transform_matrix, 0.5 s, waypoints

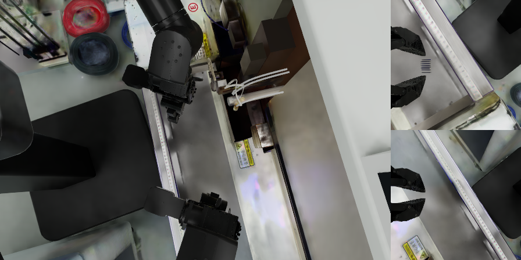R 281 -324 128, 1 0 -100, 63 78 0, 14. L 306 -28 24, 0 0 -100, 63 78 0, 43. Camera 280 -243 887, 6 15 -99, 94 -34 0
right matrix: -0.777 0.630 0.007 0.281 0.630 0.777 -0.002 -0.324 -0.007 0.003 -1.000 0.128; gripper: 0.014
left matrix: -0.775 0.632 0.003 0.306 0.632 0.775 -0.003 -0.028 -0.004 0.000 -1.000 0.024; gripper: 0.043

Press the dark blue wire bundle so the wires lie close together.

right matrix: -0.776 0.631 0.007 0.281 0.631 0.776 -0.002 -0.323 -0.007 0.003 -1.000 0.128; gripper: 0.015
left matrix: -0.776 0.630 0.006 0.306 0.630 0.776 0.000 -0.027 -0.004 0.003 -1.000 0.009; gripper: 0.044
